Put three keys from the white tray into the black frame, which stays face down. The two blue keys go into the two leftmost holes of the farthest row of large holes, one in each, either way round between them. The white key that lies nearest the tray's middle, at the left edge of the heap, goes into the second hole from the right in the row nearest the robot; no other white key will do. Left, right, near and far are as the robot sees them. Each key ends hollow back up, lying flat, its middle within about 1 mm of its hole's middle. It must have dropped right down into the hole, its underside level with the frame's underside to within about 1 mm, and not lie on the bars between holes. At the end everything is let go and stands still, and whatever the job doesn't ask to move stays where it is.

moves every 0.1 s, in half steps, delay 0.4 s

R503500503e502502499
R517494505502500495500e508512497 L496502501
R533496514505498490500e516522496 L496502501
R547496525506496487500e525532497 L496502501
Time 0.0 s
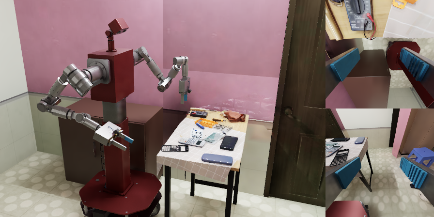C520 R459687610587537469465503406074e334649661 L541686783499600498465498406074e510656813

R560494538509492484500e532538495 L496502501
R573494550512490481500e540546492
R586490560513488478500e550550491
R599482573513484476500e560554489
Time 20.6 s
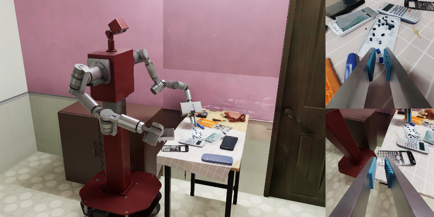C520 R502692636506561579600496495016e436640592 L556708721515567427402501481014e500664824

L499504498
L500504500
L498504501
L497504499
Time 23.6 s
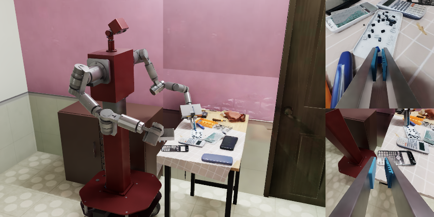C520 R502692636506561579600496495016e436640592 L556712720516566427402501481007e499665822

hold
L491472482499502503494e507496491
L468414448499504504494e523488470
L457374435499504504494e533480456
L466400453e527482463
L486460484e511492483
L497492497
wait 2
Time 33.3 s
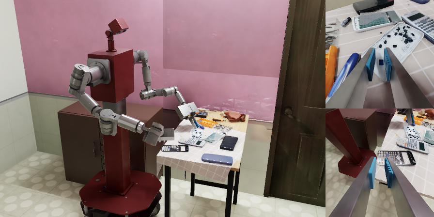C520 R502692636506561579600496495016e436640592 L559708716546566441421501439015e482676806

L499506498
L497506499
L498504501
L498502501
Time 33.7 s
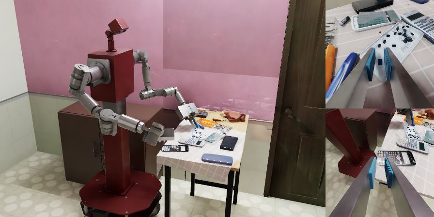C520 R502692636506561579600496495016e436640592 L559709715546566440421500439015e482677806

hold
hold
hold
hold
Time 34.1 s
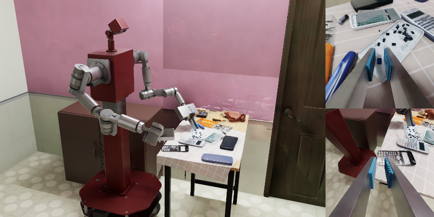C520 R502692636506561579600496495016e436640592 L559710715545566440420500439015e482677806

L502502499
L502504499
L500504500
L500506500
L501506502
L501504502
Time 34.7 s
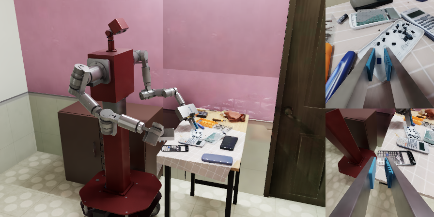C520 R502692636506561579600496495016e436640592 L558710715545566440420500440015e481677806

L503504501
L503506501
L500506500
L500506500
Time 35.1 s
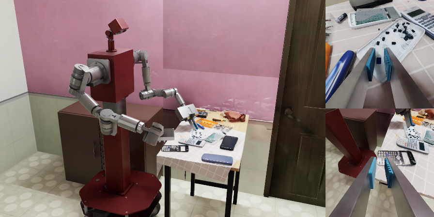C520 R502692636506561579600496495016e436640592 L558711715545566440420500440015e481677807

hold
hold
hold
hold
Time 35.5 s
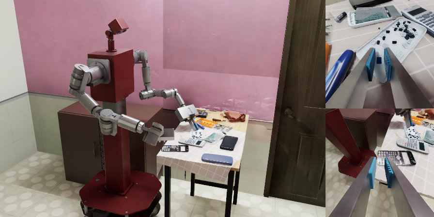C520 R502692636506561579600496495016e436640592 L559712715545566440420500440015e481677807

hold
L500500500500500500485
L500500500500500500485
L500500500500500500494
L500500500500500500494
L500500500500500500494
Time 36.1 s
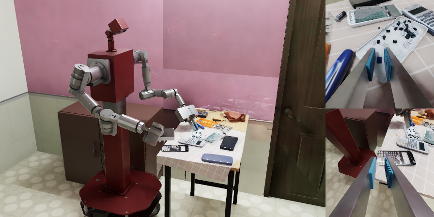C520 R502692636506561579600496495016e436640592 L559712715545566440420500440007e481677807

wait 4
L486474479501506502494e512494491
L454426442499520504494e530486472
L446420439497522503494e530484470
L473462472498510501494e514492486
L494494494
hold
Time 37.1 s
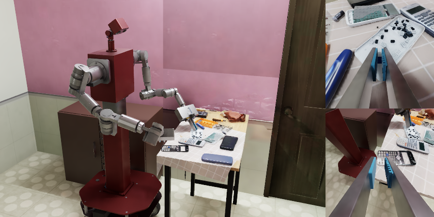C520 R502692636506561579600496495016e436640592 L556709713542568439418500443007e482676806

hold
hold
L490504484500506500494e504498494
L464514441501518502494e508492474
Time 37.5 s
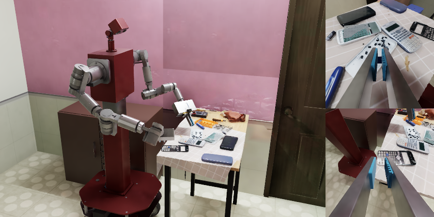C520 R502692636506561579600496495016e436640592 L551700706537566435414498449007e486674802

L428522394501532502494e511486449
L398524365499544503494e512480434
L380520356498550501494e513474423
L377516366499548498494e510470422
L387510388499540496494e508468429
L413508419499530496494e504472447
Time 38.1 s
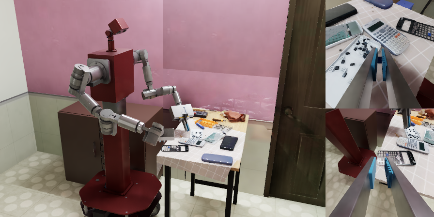C520 R502692636506561579600496495016e436640592 L539705690524568430406498465007e487673795

L449502453499520496494e503482467
L481498482499508498494e502492487
L497498497
hold
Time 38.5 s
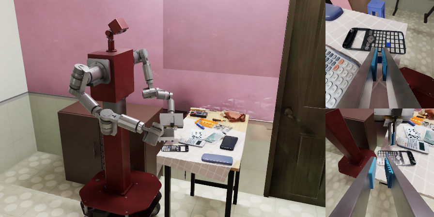C520 R502692636506561579600496495015e436640592 L515709664501567426400499498007e489667781

hold
hold
L502502499
L504504499
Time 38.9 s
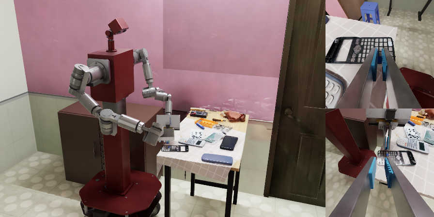C520 R502692636506561579600496495015e436640592 L510708659497566425400501504007e490665777

L503502497
L503502497
L501504497
L502504499
L504504499e511494502
L503504497e511494502
